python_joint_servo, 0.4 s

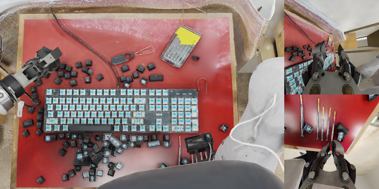R joints 21 -94 -72 -132 104 20 -43, 175 -167 16, 19 -8 -98, 13 -99 10, 5. L joints 54 -33 -36 -85 -35 -23 -20, 503 201 178, 62 -76 -20, -17 -38 91, 35. Camera 190 18 1005, 22 -2 -97, -11 -99 0
right.servo_j([0.363, -1.647, -1.258, -2.306, 1.821, 0.343, -0.749])
right.gripper.move(0.005)
left.servo_j([0.951, -0.573, -0.631, -1.483, -0.603, -0.395, -0.344])
left.gripper.move(0.035)

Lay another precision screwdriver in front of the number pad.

right.servo_j([0.364, -1.648, -1.261, -2.300, 1.820, 0.341, -0.749])
right.gripper.move(0.000)
left.gripper.move(0.036)
